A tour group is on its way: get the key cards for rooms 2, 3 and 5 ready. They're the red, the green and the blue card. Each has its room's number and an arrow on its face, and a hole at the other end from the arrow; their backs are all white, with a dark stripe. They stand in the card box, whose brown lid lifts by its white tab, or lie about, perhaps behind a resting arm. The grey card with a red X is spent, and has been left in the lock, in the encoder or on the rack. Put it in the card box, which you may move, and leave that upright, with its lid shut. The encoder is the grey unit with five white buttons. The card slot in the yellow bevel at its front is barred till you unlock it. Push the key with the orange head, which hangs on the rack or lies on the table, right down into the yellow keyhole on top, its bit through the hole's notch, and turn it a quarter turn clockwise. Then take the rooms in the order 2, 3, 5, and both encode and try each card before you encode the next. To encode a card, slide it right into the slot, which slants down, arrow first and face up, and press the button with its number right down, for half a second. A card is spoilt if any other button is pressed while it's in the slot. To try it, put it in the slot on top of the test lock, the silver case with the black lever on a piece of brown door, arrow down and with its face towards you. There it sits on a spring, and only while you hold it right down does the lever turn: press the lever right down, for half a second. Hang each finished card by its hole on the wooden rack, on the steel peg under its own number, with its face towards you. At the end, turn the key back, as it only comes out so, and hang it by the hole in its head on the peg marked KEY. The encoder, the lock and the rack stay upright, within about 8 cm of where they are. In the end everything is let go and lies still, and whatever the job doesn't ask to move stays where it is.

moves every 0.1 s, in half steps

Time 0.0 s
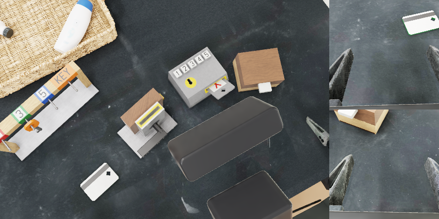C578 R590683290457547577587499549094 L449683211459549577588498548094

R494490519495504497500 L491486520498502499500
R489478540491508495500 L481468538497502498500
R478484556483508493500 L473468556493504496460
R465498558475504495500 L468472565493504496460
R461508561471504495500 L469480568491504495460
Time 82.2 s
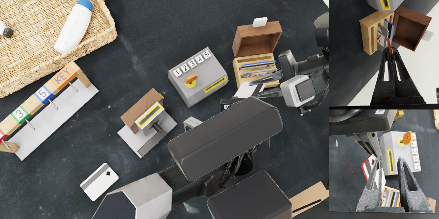C578 R542659294420560493463460584023 L536677294517565574477430567004

R523512483534494505500 L492502502492480473497
R517508486521496503500 L492500502495486484497
R511510492519498499500 L492500502499490490497
R509514496520498497500 L495502502498492492497
R507514495517498498500 L495502502498492492497
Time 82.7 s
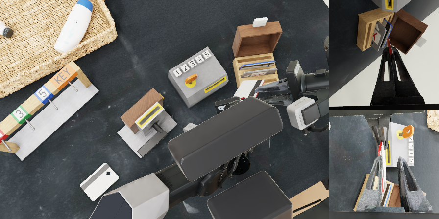C578 R545663292421561503460445573023 L536676294518565573461436566004

R505512496515498497500 L495502502498494492497
R502506497510498499500 L494502503498496495497
R497506496508498498500 L492504502
R495510502512498495500 L493504501
R493510501511496492500 L495506502
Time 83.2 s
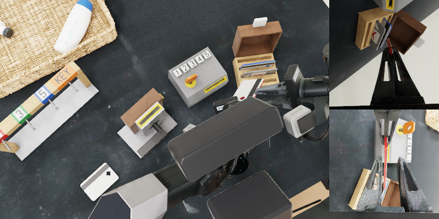C578 R545665293423563510458439567023 L535676294519565573458438566004

R496506500505496496500 L495504502
R497502498 L497504501
hold
hold
hold
R495512493
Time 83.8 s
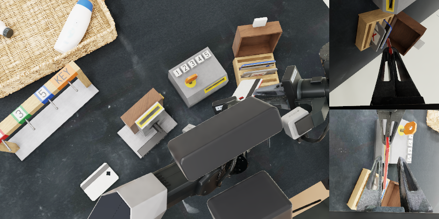C578 R545666292424564510456438565023 L535677294519566573457438566004

R493520484499500497500
R491524479497496498500
R493518484
R492512498498502499500
R491506504500504500500
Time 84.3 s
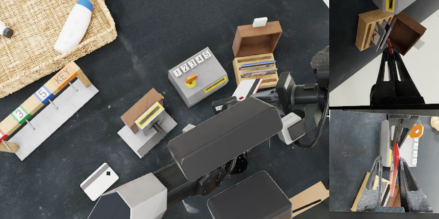C578 R543670290424565509456439565023 L535677294519566573457438566004

R489504508502504501500
R488504509502504501500
R488504509502504501500
R493504505
R496504500
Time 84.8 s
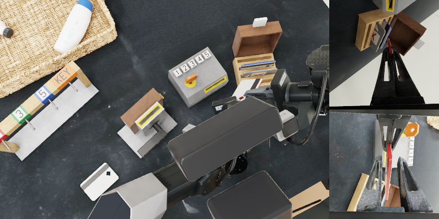C578 R541670293424564513458437566023 L535677294519565573457438566004

R497504498
R498502499499500502476
R500502500500500500476
R500502500500500500489
hold
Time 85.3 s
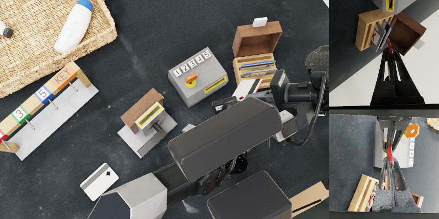C578 R541670292424563512458437566004 L535677294519566573457438566004

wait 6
L500500500500500500514
L500500500500500500509
L500500500500500500505
hold
hold
hold
L498494495
L497488489
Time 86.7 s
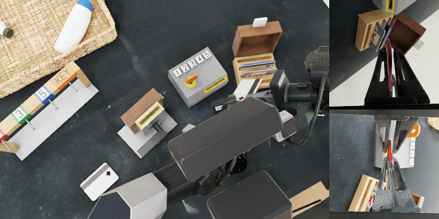C578 R541671292424563512458437566004 L534677294518565573457438566013

R489488496492498502497 L493476476
R474478493485494503497 L493466464
R463456493478492506497 L477476464497506501500
R457444490473490508497 L462490470495510502500
R463448497481492510497 L465500476495508504500
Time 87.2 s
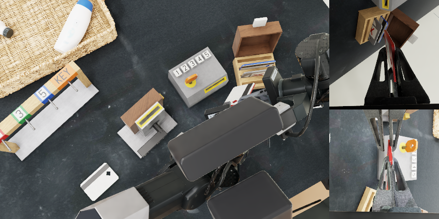C578 R535664290423563497455449573004 L530670288521565573456439566013

R461454501484494512497 L452512471492510507487
R458458502481496510497 L443526459487516511487
R450450507482496515496 L432532453485516515495
R448452507481496517496 L423542445482516520495
R448456510481498517496 L416556437477518524495
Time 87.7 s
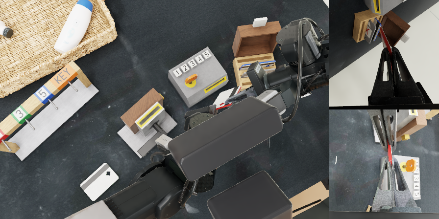C578 R528661287423561480451464579004 L522667286528564572458441569007

R500500500500500500496 L500500500500500500494
R500500500500500500496 L500500500500500500493
R509482505 L506500501501506503493
R499494497 L496506491498508503494
R496494500 L497506494
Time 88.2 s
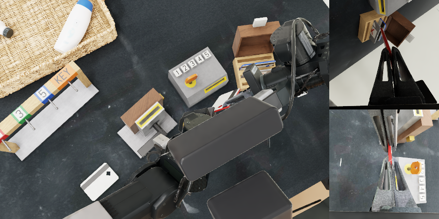C578 R527662287424561478450466580004 L521668285529565570459442570007

R497494501 L496504495
R498494499 L496504495
R497492501 L496504495500502504518
R497492501 L496504495500502504518
R499494502 L497502496498500499513
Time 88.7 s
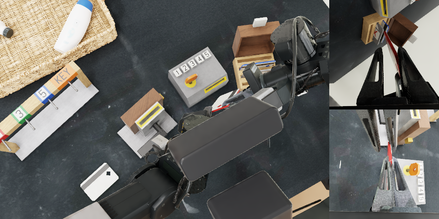C578 R527661287423560478451467580004 L521669284529566569462441572023

hold
hold
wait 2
R522494505496500500496 L484508487497504501500
R544484511490498501496 L466516474495510504500
R534468521485498506496 L446514465493512508476
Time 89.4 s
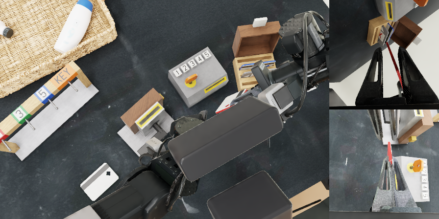C578 R532659287423557472449471581004 L517671281531568566466443575017

R511456529483500509496 L435510461491512509476
R497460530482498508496 L436508462492512507489
R475472528480496507496 L436508462493510508500
R457480528478494506496 L437510458492508509500
R451486526478492506496 L441510458492508509500
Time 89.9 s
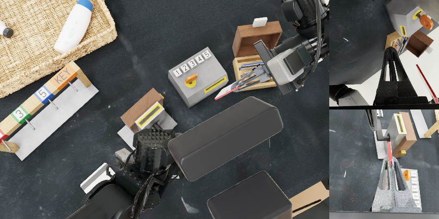C578 R528648293419544461448479583004 L502675272532576557479447582000

R444492522476492505496 L440510460493508508500
R440496517476492507496 L437512458492510509500
R441498511477492508496 L438512459492508509500
R435498505476490510496 L446508465493506508500
R427496500473488512496 L451508465493508508500
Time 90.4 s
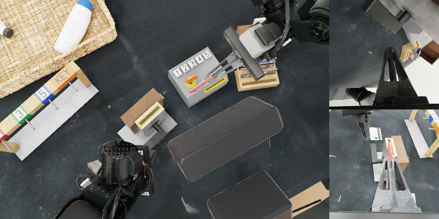C578 R514644296419528448444492582004 L488678263530582549490451587000

R443502500482492508496 L467506477494504506500
R441510495482492508496 L485500489
R433502488475492511496 L497500496
R442504488481492510496
R448518482484490507496
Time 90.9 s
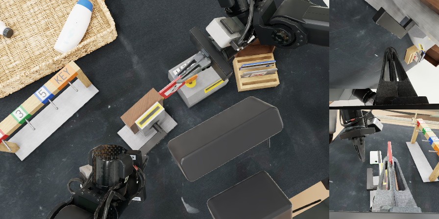C578 R500643294421511440440500580004 L485679261529583548492453588000

R453518478483492506496
R456520476485492506496
R466520479489492503496
R474516485492494502496
R484514484494496503496
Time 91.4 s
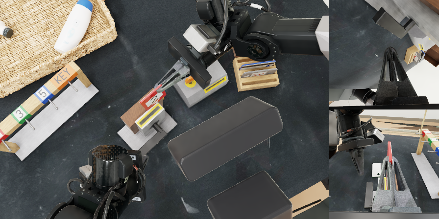C578 R492646291423501436436505576004 L485679261529583548492453588000

R489514482494496503497
R492514482495494502497
R493512484497494501496
R493512484495496502497
R493510484495496502496
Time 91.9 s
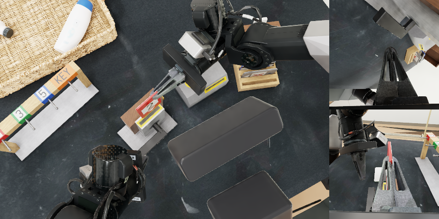C578 R490647288425496434433506574004 L485679261529583548492453588000

R494512485
R496508491
R497506496
R497504496
R499504497
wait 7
R499504502500498504497 L499508513502502501500
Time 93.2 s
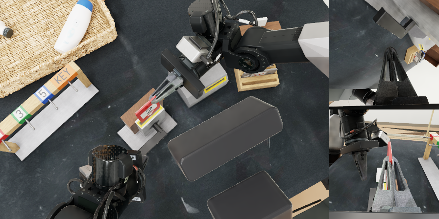C578 R489648286427495432432506573004 L485679261529583548492453588000

R501510503501498507497 L499516527504504500500
R503518504502500508497 L499522534504506500500
R503520504501500507497 L499528534501506503500
R503518504 L502520522
R500520504 L503510511
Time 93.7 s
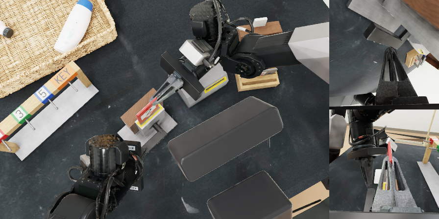C578 R490651286428491431431502572004 L484683266530583548496451587000

R501520503 L502502505
R501520503 L502500505
R501522503 L502500505
R501524503 L502498505
R501530503
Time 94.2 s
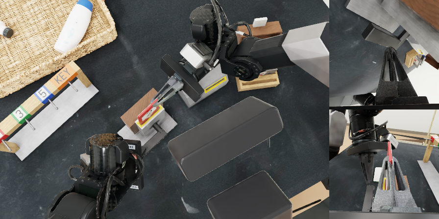C578 R490654286428490431431500572004 L484683266530582548496451587000

R499538502
R497538501498500492497
R496544503497502489496
R495550502495502488496
R495556502495502488496
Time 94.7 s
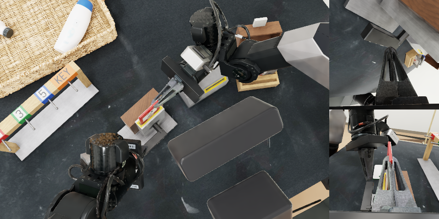C578 R490659286428491431431501572004 L485683267530582548496451587000

R497542501497500494496
R499520502
R501516503502500501496
R499518502
R499516502502500501496
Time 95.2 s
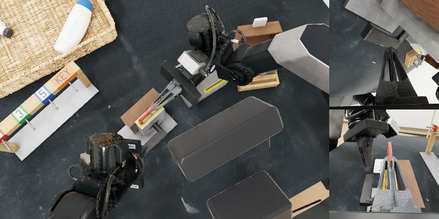C578 R490664286428491431431502572004 L485683267530582548496451587000

R499510502
R499506502
R501504503
R501504503
hold
hold
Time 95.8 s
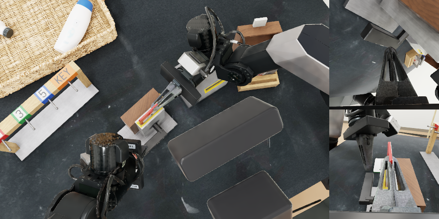C578 R490665286428491431431501572004 L485683267530582548496451587000

hold
R500512500 L500514496497500501500
R500526500 L499526493
R499524502 L499534493495500502500
R499518502 L498536492
R499508502 L498542492
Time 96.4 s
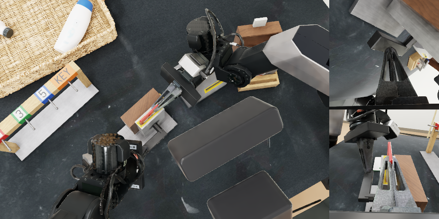C578 R490667286429491431430500572004 L485688266530583547496451587000

R499508502 L497546489496500503500
R499510502 L498538487
R499510502 L500536491
R499508502 L503536495
R499508502 L504538493
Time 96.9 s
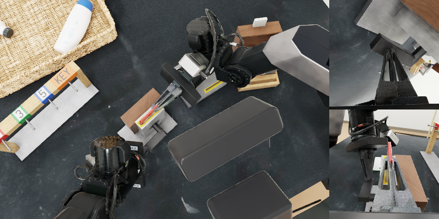C578 R490667286429491431430500572004 L485694267530582549496450587000

R499508502 L504534493
R497508501 L500524491493502501500
R497508501 L501522494496500500500
R499506502 L503522499
R499506502 L503526502499500502500
